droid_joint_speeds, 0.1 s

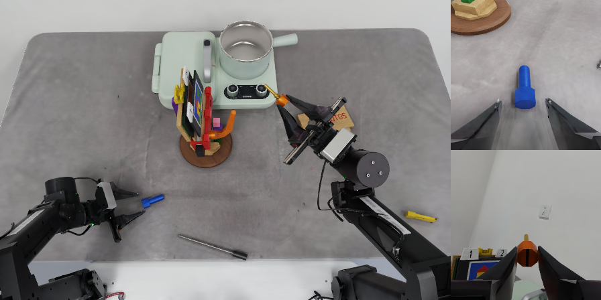R joints 9 74 31 74 -42 3, 334 -135 333, 57 74 36, 70 -67 25, 22. L joints 16 78 23 -23 55 77, 221 216 29, 33 -74 -58, -92 -40 -1, 46. Camera -12 -12 873, 42 -1 -91, -1 -100 0

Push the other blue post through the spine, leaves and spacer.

[0.00, 0.00, 0.00, 0.00, 0.00, 0.00, 1.00, -0.13, 0.07, -0.05, 0.27, -0.03, -0.18, 0.49]
